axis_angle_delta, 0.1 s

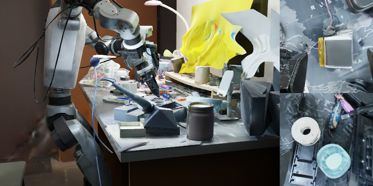R 208 -330 166, 41 50 -77, 77 -64 -1, 81. L 311 -135 41, 44 -16 -88, -34 -94 0, 55. Camera -53 -1341 273, 23 96 -18, 97 -24 -1

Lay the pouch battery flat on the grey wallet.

right position: 0.0 0.0 0.0; rotation: -0.49 0.86 0.17 0.1; gripper: 8.2
left position: 0.0 0.1 -0.8; rotation: 0.39 -0.61 0.69 0.8; gripper: 5.5
